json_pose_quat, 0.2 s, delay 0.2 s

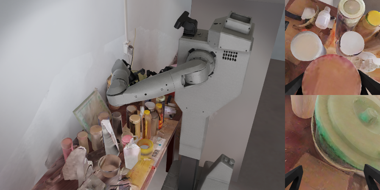R 439 -235 187, 78 2 -63, 32 -87 37, 90. L 424 -25 281, -51 -23 -83, -41 91 0, 70. Camera -231 1540 1373, 31 -77 -56, -93 -37 0
{"right": {"position": [0.439, -0.235, 0.187], "rotation": [0.100, 0.871, 0.233, 0.421], "gripper": 0.090}, "left": {"position": [0.424, -0.025, 0.281], "rotation": [0.284, 0.202, -0.935, 0.062], "gripper": 0.070}}

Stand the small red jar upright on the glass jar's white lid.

{"right": {"gripper": 0.089}, "left": {"position": [0.373, -0.011, 0.292], "rotation": [0.283, 0.214, -0.933, 0.064], "gripper": 0.054}}
